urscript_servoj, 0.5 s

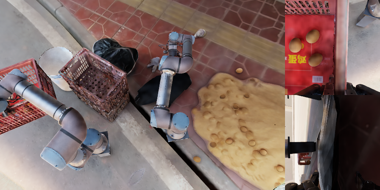R joints 69 -10 28 -46 -99 87, 601 -436 114, -87 15 -47, 46 -12 -88, 71. L joints 139 -98 90 -82 -91 -57, 188 710 578, 1 0 -100, -96 -28 -1, 12. Camera -346 24 1650, 42 -8 -90, -18 -98 0
servoj([1.2027, -0.1746, 0.4802, -0.8054, -1.7329, 1.5254]) # right
rq_move(47) # right
servoj([2.4233, -1.7030, 1.5741, -1.4382, -1.5857, -0.9915]) # left
rq_move(220) # left

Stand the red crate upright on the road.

rq_move(44) # right
servoj([2.5182, -1.4164, 1.7117, -1.8576, -1.5826, -0.6106]) # left
rq_move(255) # left
